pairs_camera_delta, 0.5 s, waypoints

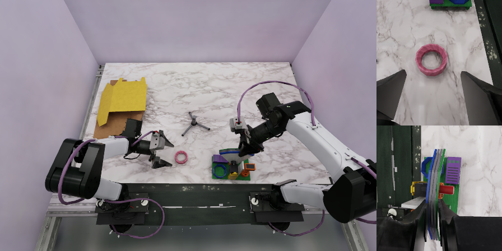R 195 99 734, -69 50 52, -2 -74 68, 15. L -74 124 834, 95 19 24, -5 87 -48, 81. Camera 848, 0 -48 -88

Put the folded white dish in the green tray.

R: position x=+1 y=+7 z=+11 rotation rx=+1.0 ry=+0.0 rz=+0.0 grip=-15 | L: grip=+1
